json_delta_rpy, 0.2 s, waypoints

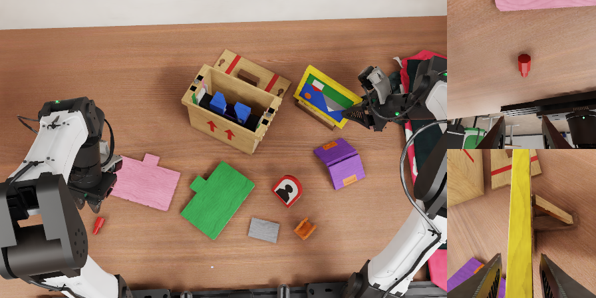R 425 -288 80, 32 66 -68, 72 -64 -28, 35. L 207 313 97, -47 18 -87, -34 -94 -1, 32. Camera 24 31 896, 36 -1 -93, -4 -100 0

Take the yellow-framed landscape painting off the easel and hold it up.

{"right": {"position": {"x": 0.1, "y": 0.1, "z": -0.2}, "rotation": {"roll": 0.0, "pitch": -0.2, "yaw": -0.1}}, "left": {"position": {"x": -0.1, "y": 0.2, "z": 0.0}, "rotation": {"roll": 0.1, "pitch": 0.1, "yaw": 0.0}}}
